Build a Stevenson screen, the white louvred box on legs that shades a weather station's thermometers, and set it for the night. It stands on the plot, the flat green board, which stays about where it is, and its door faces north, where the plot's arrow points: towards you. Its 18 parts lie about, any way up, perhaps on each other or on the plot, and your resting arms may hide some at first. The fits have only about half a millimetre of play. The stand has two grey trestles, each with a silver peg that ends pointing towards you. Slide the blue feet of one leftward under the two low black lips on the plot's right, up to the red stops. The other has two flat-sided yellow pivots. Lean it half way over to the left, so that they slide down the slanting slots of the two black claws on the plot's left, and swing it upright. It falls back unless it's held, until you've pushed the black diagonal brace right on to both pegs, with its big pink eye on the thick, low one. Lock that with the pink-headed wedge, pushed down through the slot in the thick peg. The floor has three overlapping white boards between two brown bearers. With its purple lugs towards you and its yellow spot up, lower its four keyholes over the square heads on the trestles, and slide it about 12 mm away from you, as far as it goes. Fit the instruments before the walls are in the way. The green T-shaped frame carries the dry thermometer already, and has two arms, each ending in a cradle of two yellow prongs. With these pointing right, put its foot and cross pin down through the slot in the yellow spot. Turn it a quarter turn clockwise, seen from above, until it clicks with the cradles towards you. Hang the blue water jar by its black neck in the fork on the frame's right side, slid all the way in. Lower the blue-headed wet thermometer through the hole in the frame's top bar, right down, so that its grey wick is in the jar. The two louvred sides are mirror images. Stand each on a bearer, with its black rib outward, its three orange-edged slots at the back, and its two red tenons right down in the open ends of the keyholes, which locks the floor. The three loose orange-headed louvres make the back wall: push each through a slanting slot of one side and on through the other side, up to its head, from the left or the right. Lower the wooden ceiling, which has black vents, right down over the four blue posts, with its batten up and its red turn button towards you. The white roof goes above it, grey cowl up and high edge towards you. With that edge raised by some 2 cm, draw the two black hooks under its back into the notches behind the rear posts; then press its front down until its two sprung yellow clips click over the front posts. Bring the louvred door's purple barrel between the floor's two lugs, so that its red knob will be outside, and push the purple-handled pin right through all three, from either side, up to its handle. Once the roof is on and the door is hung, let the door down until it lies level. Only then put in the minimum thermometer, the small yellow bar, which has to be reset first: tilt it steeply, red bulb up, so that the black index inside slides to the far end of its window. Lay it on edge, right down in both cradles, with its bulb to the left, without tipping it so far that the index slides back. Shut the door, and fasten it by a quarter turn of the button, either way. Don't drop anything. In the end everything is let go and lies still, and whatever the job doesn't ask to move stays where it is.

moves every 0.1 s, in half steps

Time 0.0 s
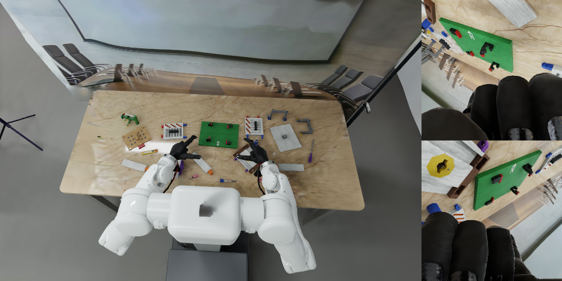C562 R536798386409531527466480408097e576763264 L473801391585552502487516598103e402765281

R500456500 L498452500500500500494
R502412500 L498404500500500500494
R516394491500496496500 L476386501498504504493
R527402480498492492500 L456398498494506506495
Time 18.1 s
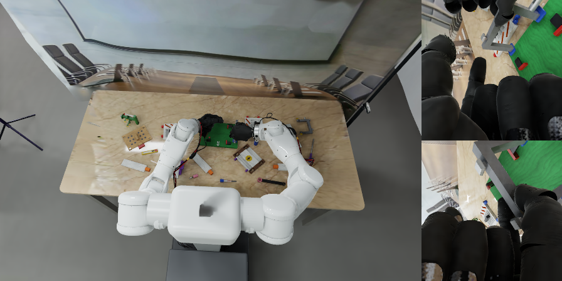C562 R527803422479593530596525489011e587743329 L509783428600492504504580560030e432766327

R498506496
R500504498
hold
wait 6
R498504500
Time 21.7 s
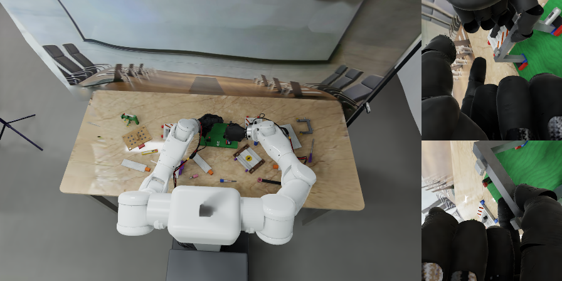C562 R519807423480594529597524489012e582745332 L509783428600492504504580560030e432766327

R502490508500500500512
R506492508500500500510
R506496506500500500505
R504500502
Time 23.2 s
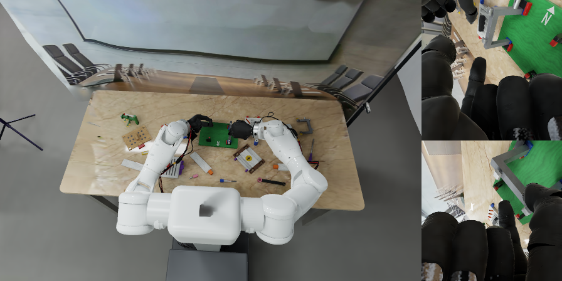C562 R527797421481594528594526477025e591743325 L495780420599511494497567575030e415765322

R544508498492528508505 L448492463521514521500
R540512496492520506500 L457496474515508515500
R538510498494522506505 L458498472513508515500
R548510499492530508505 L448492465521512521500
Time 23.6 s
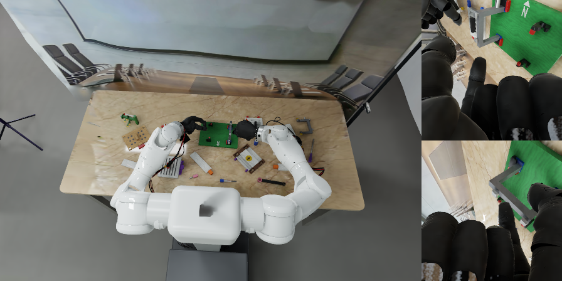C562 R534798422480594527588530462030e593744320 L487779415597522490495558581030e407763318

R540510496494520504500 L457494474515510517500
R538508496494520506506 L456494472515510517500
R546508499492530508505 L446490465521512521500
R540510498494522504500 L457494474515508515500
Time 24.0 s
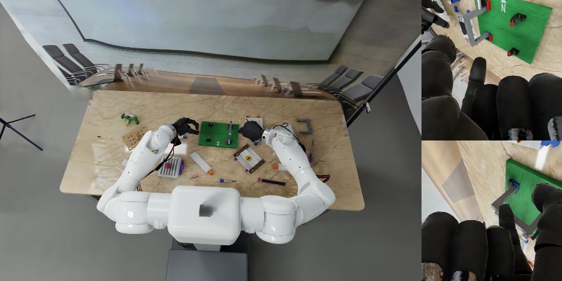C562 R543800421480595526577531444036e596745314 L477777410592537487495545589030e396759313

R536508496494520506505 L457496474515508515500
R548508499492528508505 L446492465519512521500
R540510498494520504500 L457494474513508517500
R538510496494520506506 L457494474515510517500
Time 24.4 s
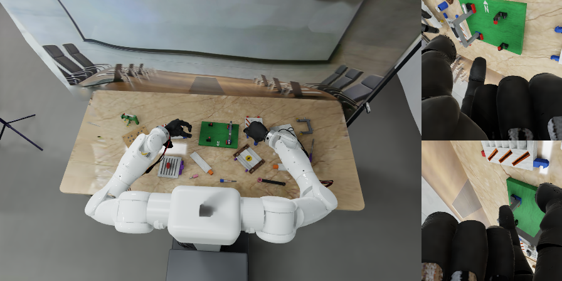C562 R551802421479595525565532431041e597746309 L468775404586550486496533594030e387753307

R548510497490530509506 L448490465521514521500
R538508498492522504500 L457496474515508515500
R536506498494520506505 L458496472515508515500
R548508499492528508505 L446492465519512521500
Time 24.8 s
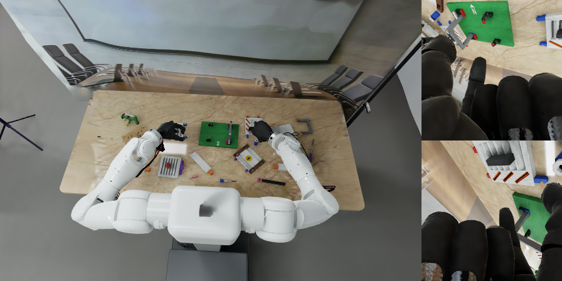C562 R559803421479595523550531419048e598747306 L458773399578561488500519598030e379745301

R540510496494520504500 L458496472513508517500
R536508498494520506505 L458498470513510517500
R548510499492530508505 L448492463519514521500
R538508498494522504500 L458498472513508517500
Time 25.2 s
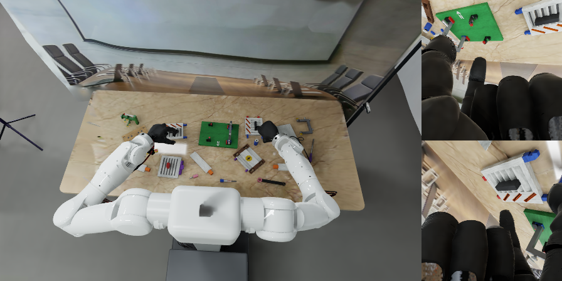C562 R568805421478595523533529410053e599747303 L449771394569572492504507600030e371733293

R536508496494520504505 L460502468513510517500
R548508497492528508505 L450494463519514521500
R538508498494520506500 L460498470511508517500
R538508498494520506505 L460500468511508515500e507502446
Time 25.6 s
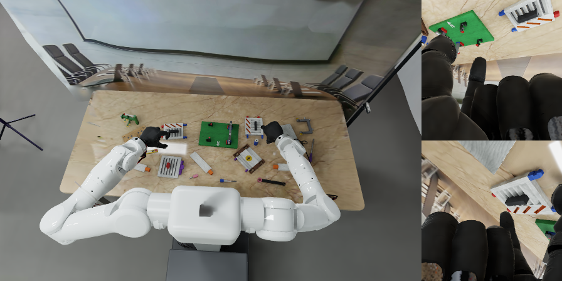C562 R575807421477595522518526405058e599748301 L440769389559581496511496599030e368725285

R550510499490530509505 L450494463519514521500
R536508498494522504500 L461496474513506513500
R534508498494520506506 L460494472513506513500
R546512497490528509505 L450490465519512519500
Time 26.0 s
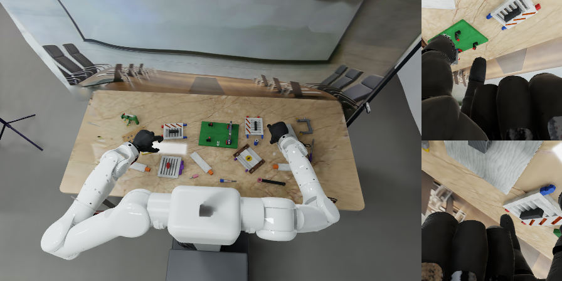C562 R582808421476595521502522403064e598749300 L432768384549587502519488597030e371728275

R538508498494522506500 L461494474513506511500
R538508498494522506505 L485500489
R550514497490530509505 L502500496
R560512499491534511507 L504500498
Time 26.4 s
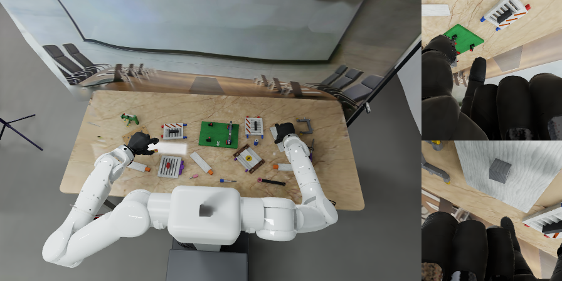C562 R593811420475595520479515403071e597750300 L427767381545589506522483596030e374729268

R558510499491536511505 L504500498
R560508501491536511507 L504500498
R558508503493534510505 L504500498
R560508503493534510507 L504500498
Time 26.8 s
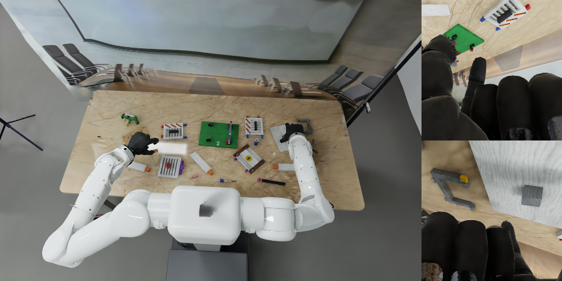C562 R605813420473594520455506411079e595752303 L427767381545589506522483596030e374729268

R558508503491536511505 L504500498
R558508503491536511506
R558508503493534510505
R536504502496520506500
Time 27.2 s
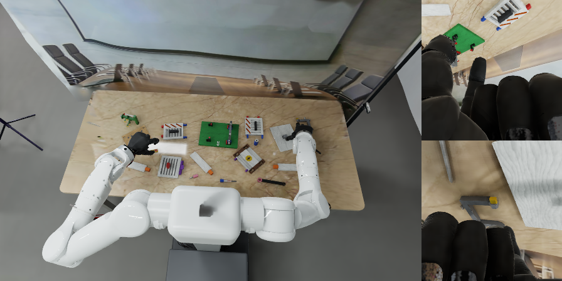C562 R616815420472594521435498424087e592752308 L427767381545589505522483596030e374729268

R530502502496518506505
R534504500494522506505
R536502502494522506500
R520500503496512504500
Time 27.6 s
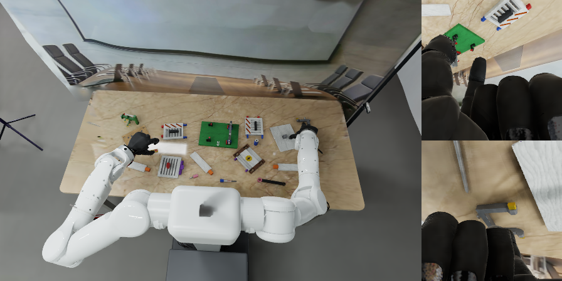C562 R622816420472594521426492433091e591752312 L427767381545589505522483596030e374729268

R516502503498510504505
R518504501498512504505
R520502499496512504500
R516500501498510504500
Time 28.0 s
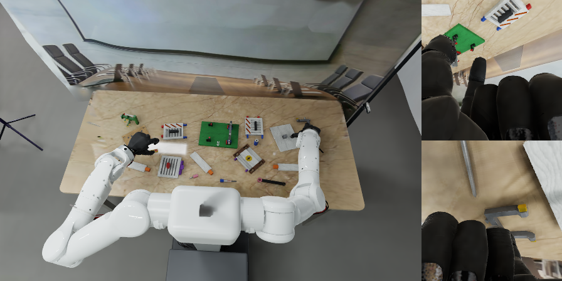C562 R626817420471593521421489439095e590751315 L427767381545589505522483596030e374729268

R516500501498510502500
R514502501498510502500
R514502501498508502500
R510500501498506502500
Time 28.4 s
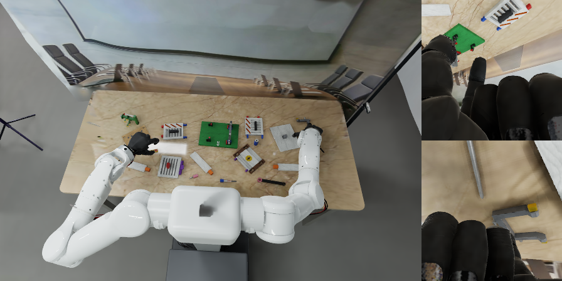C562 R628818420471593522418488444095e589751317 L427767381545589505522483596030e374729268

R504500500
hold
hold
hold
R500506502
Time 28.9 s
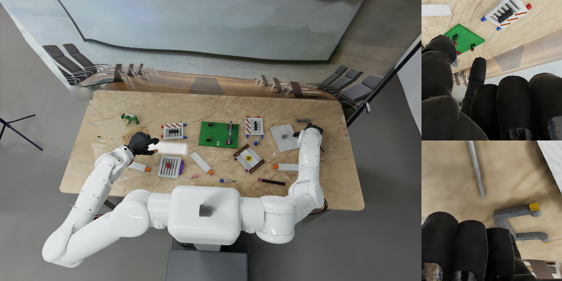C562 R629818420471593522418487445095e589750318 L427767381545589505522483596030e374729268

R498510504
R498508506
R498510506
R500512504
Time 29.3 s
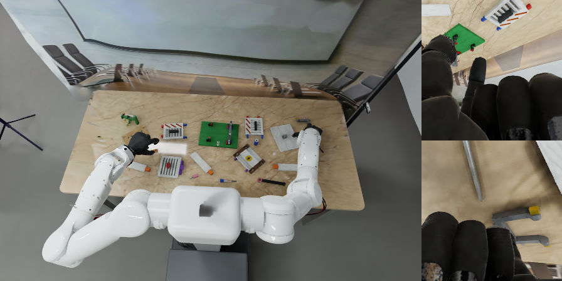C562 R628820421471593522417487445095e587750320 L427767381545589505522483596030e374729268

R498508502
R500508502
R500510502
R500514502
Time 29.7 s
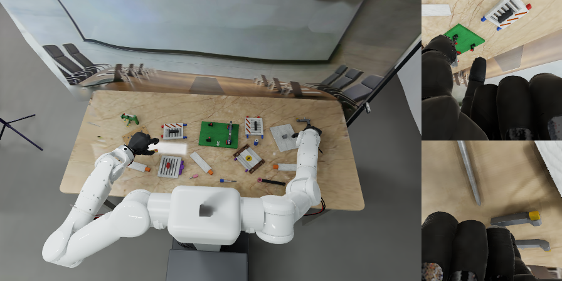C562 R628822421471593522417487445095e586751321 L427767381545589505522483596030e374729268

R500514502
R498514502
R500512500
R498510498
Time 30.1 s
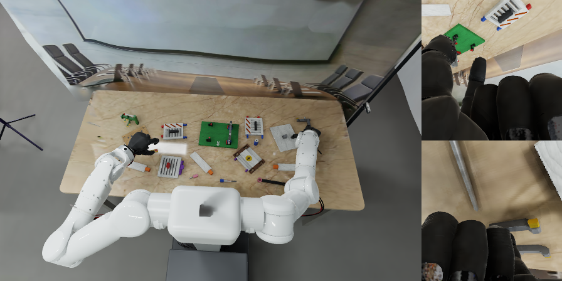C562 R628825421471593522417487445095e585751322 L427767381545589505522483596030e374729268

hold
hold
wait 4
R497500488
R497500476
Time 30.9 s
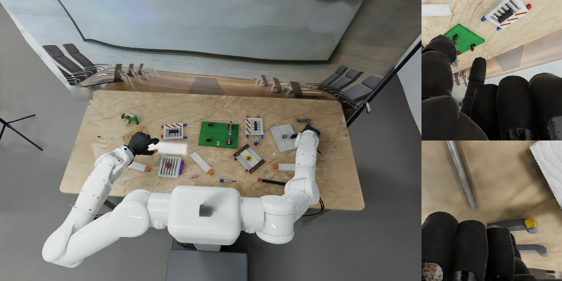C562 R627825420471593522418487444095e586751320 L427767381545589505522483596029e374729268

R498502464
R500502462
R498504464
R498504464
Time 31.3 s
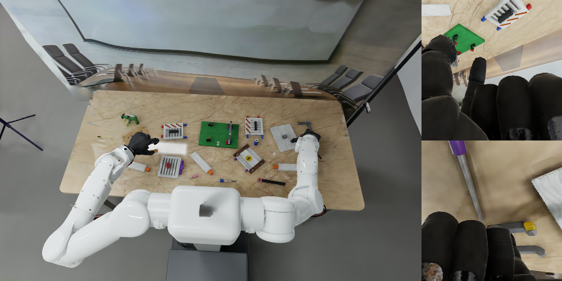C562 R627825414471593522418488444096e589754312 L427767381545589505522483596029e374729268

R498502464
R498502462
R498502464
R498504464
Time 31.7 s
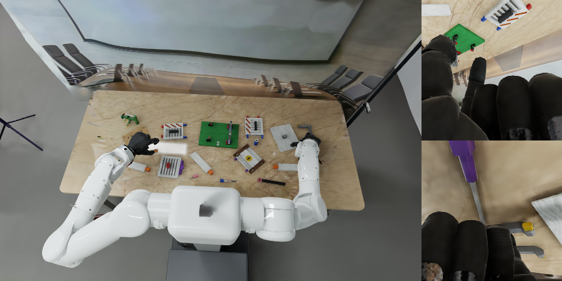C562 R626825408471593522418488444096e591755306 L427767381545589505522483596029e374729268

R499486478
R502468492
R504456504
R504454506
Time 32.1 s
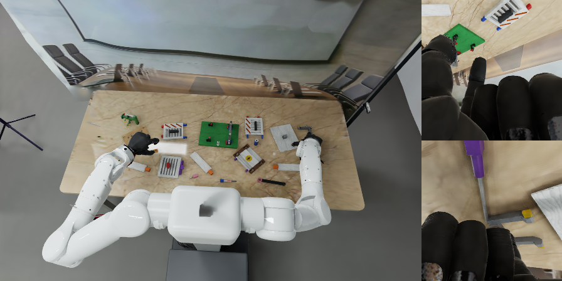C562 R625819406471593522418487445096e593753302 L427767381545589505522483596029e374729268

R502474502
R502490500
hold
hold
R504500498
R504500498
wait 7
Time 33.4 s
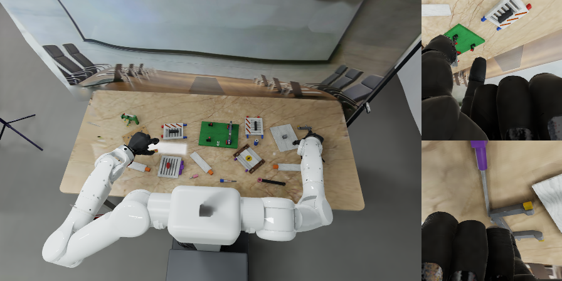C562 R626816407471593522418487445096e594752302 L427767381545589505522483596029e374729268

R500494504498490494489
R502490508497478488489
R503488514497470482486
R503490516495468480490
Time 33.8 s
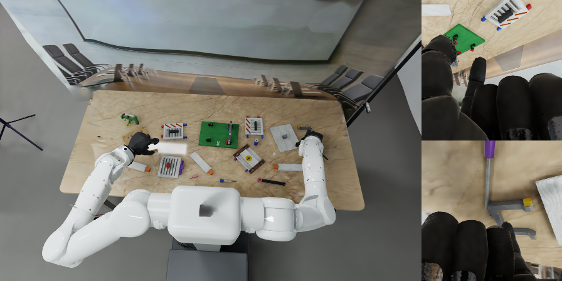C562 R627815408476596515427493432077e596750302 L427767381545589505522483596029e374729268

R501494514495472482493
R503494514497474484500
R501498512497476484495
R503498512497478484500
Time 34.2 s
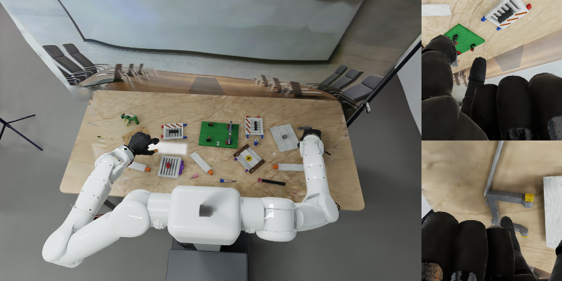C562 R627814411486599509440498420068e598748303 L427767381545589505522483596029e374729268

R501500512495476486500
R503498512495476486500
R503498512497476484494
R501500512497474484494
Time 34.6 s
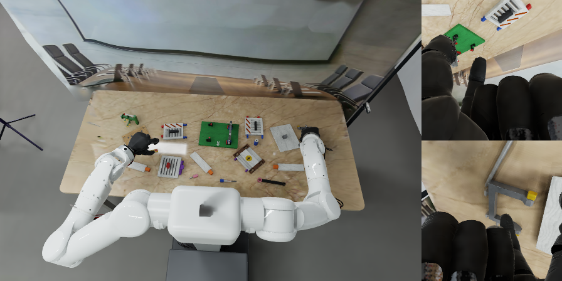C562 R628814413495600504455502411062e599746305 L427767381545589505522483596029e374729268

R501500512495474484494
R503500512495474484500
R503500512497476484500
R503500512497478486500
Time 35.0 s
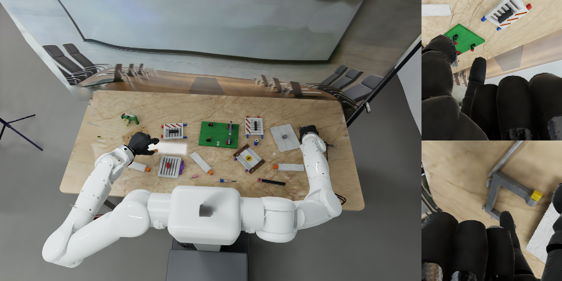C562 R628814415506600501472503404056e600744306 L427767381545589505522483596029e374729268

R501502512497476486492
R503502512497476486492
R503506510495476484487
R501506512495474484490
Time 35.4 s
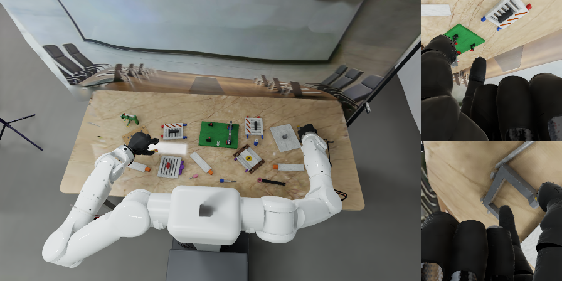C562 R629815417516599501489502401038e600743309 L427767381545589505522483596029e374729268

R501506510495480488500
R501506510497482488490
R499508512497478486489
R494510508497482490500
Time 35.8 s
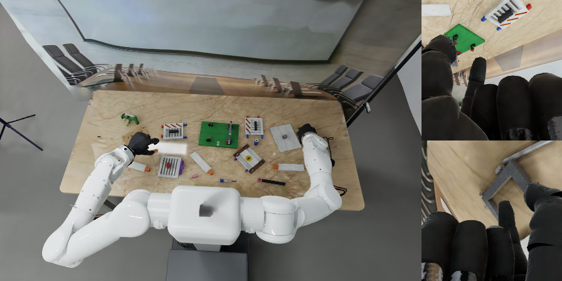C562 R630816419525597501504500400025e600742311 L427767381545589505522483596029e374729268

R496506504498492498500
R496502502
R496500504
R494500502
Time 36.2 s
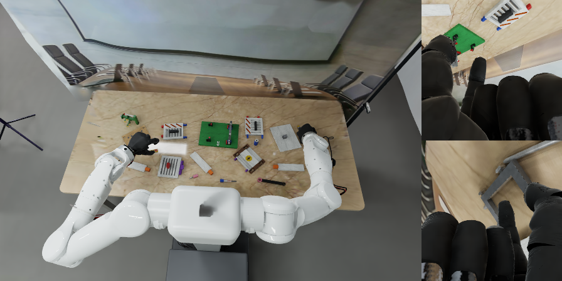C562 R630816419525597501505500400025e600742312 L427767381545589505522483596029e374729268

R492502502
R494502502
R494502502
R494502502
R494502502
R494500502
R494500502
R494502502
R494502502
R494500502
R494500502
R494500502
R494502502
R496502502
R496500500
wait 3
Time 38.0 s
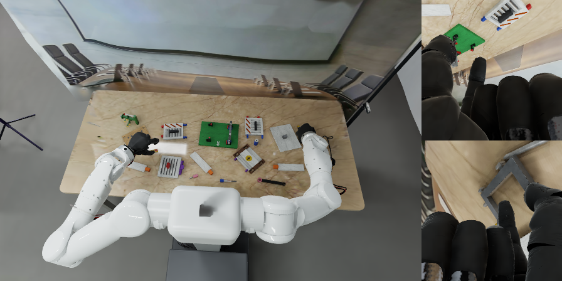C562 R629816420525597501506500400025e600742312 L427767381545589505522483596029e374729268

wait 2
R516524501502500498500
R532544504
R522534503
R514516505
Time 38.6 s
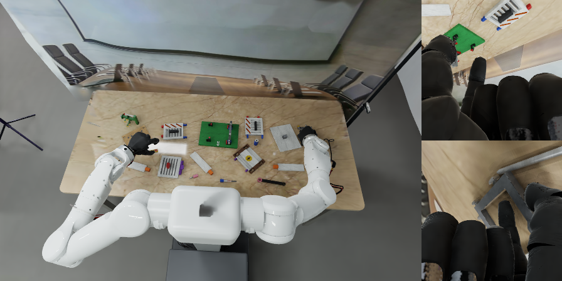C562 R634823419526597502506500400025e596744316 L427767381545589505522483596029e374729268

R514512507
R506514506
R498508506
R492504506502500500490
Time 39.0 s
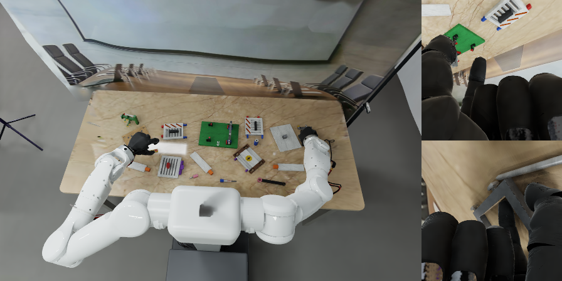C562 R635825420526596502505500400021e594744319 L427767381545589505522483596029e374729268

R490504505502500500490
R492504502500500500484
R494504502500500500488
R496502502
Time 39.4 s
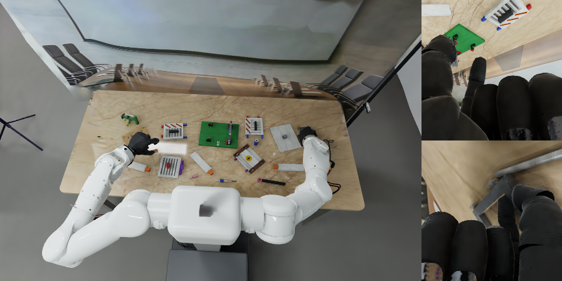C562 R634825420527596502505501400009e594744319 L427767381545589505522483596029e374729268

R496502502
R496502502
R496484502
R496466502
R500454502
R500454502
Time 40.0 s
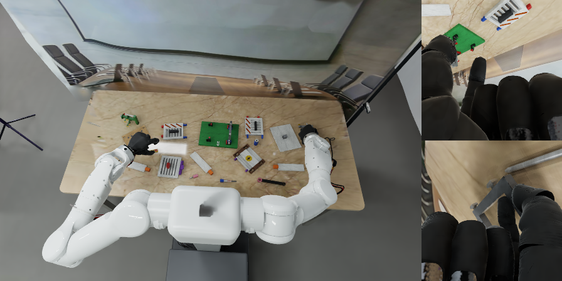C562 R634819420527596502505500400009e597743316 L427767381545589505522483596029e374729268

R498474502
R498490502
hold
hold
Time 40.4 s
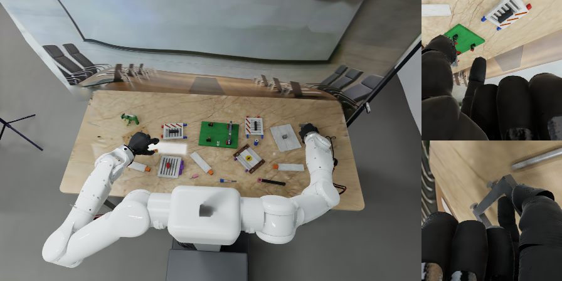C562 R634817420527596502505501400009e599741314 L427767381545589505522483596029e374729268

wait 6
Re513474509
Re523448519
R504500500e522436529
R502500500498496496496e514436535
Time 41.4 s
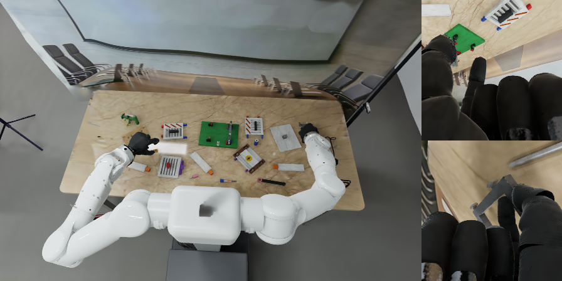C562 R633817420524597503504502400008e602732318 L427767381545589505522483596029e374729268

R504498500498496494496e506438540
R508496500498496494496e496440544
R506496500498496494496e489444549
R506496502498494494496e479450553
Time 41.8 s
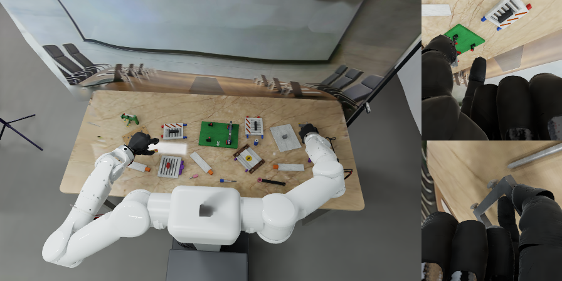C562 R633818420524597503504502400008e601721327 L427767381545589505522483596029e374729268

R506494502498494494496e473458552
R508494502498496492496
R506494502500498494496
R500496504
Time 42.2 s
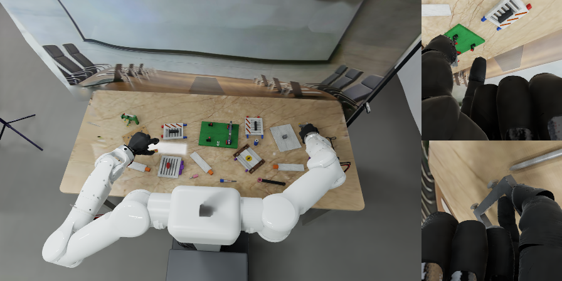C562 R634817420526597502505501400008e599716332 L427767381545589505522483596029e374729269

R498496504
R500496504
R500496504
R500498504
R500498504
R500496504
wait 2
R472492494498492508497 L520496501500508494500
R445484483497486514497 L540490504499514490500
R435480480495484518497 L546490507499516488500
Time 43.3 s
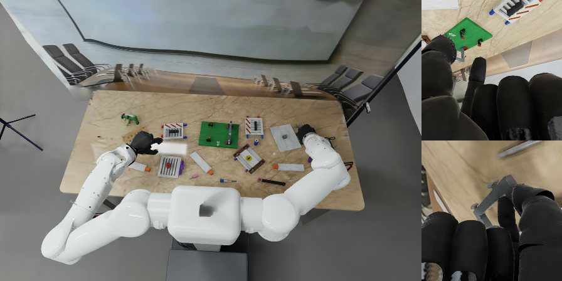C562 R627816417519598502511499401008e601713330 L433766381550587502528482594029e372728272

R455484488497490512497 L530494506500510492500
R455484488499490510497 L528498506498510492500
R445482481497486514497 L540496508497514488500
R435480480497486518497 L546498507499518488500
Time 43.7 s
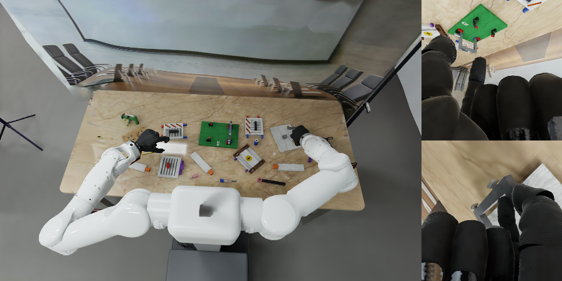C562 R616813414509600500520498402008e604708326 L441765382557582496535481592029e369725279

R457484488499490512497 L530500506500512494500
R455486486497490512497 L526502505498510496500
R443484481497486516497 L532500506500512492500
R433480480497484518497 L534500508499514490500
